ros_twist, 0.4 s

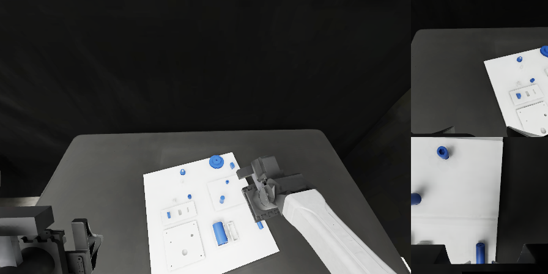R 412 -196 45, 21 3 -98, 27 -96 3, 29. L 341 243 228, 76 -2 -65, -3 -100 0, 74. Camera 269 -7 642, 63 -4 -77, -6 -100 1

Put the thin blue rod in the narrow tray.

right_twist: {linear: {x: 0.000, y: 0.001, z: 0.000}, angular: {x: 0.00, y: 0.00, z: 0.00}}
right_gripper: {position: 0.029}
left_twist: {linear: {x: 0.000, y: 0.000, z: 0.000}, angular: {x: 0.00, y: 0.00, z: 0.00}}
left_gripper: {position: 0.074}
